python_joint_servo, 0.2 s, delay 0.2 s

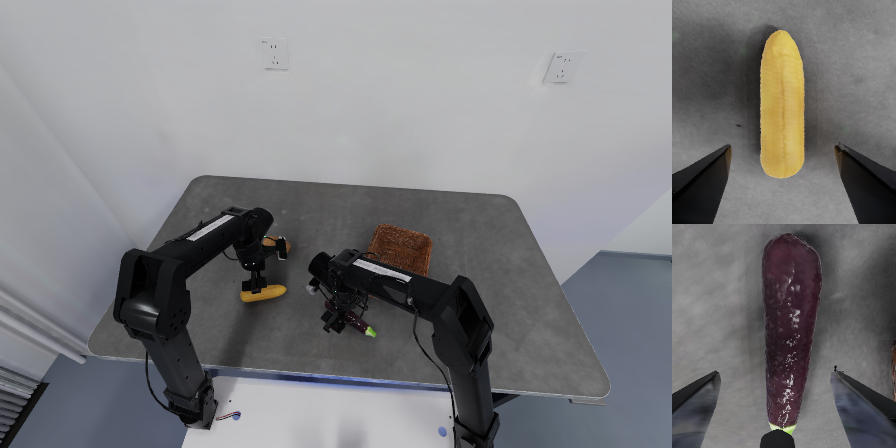R joints 52 118 91 -65 7 -7, 250 -15 63, 9 -9 -99, 85 -52 13, 68. L joints -11 100 76 -66 0 63, 309 243 92, -1 0 -100, -96 -28 1, 67. Camera -111 9 799, 68 4 -73, 9 -100 3
right.servo_j([0.914, 2.056, 1.594, -1.135, 0.124, -0.118])
right.gripper.move(0.068)
left.servo_j([-0.185, 1.741, 1.333, -1.150, -0.006, 1.097])
left.gripper.move(0.067)

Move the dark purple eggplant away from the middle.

right.servo_j([0.909, 2.097, 1.486, -0.958, 0.164, -0.103])
right.gripper.move(0.046)
